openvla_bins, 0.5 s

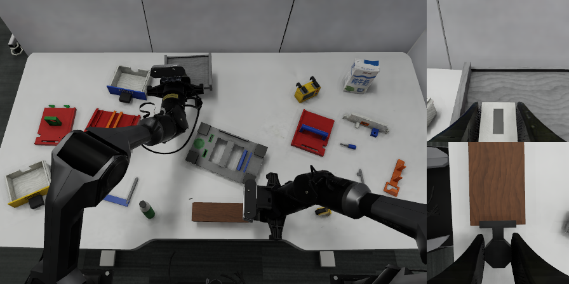R 104 165 786, -37 38 85, 2 -91 42, 21. L -97 -182 911, 0 -66 75, 100 -3 -3, 28. Camera 840, 0 -43 -90

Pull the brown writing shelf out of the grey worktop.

129 135 145 126 131 128 0 116 149 138 109 109 99 0
